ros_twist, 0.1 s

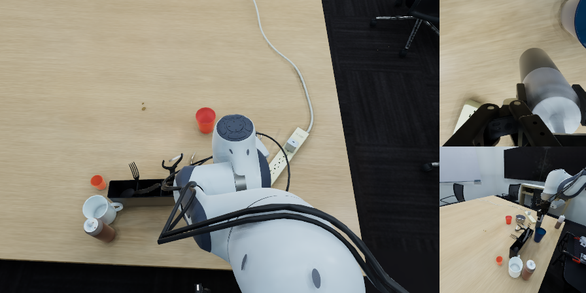R 454 56 173, 0 0 -100, 26 97 0, 47. Camera 171 92 986, 46 -1 -89, 0 -100 1

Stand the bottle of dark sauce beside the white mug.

twist: {linear: {x: -0.002, y: 0.008, z: 0.177}, angular: {x: 0.00, y: 0.00, z: 0.00}}
gripper: {position: 0.007}
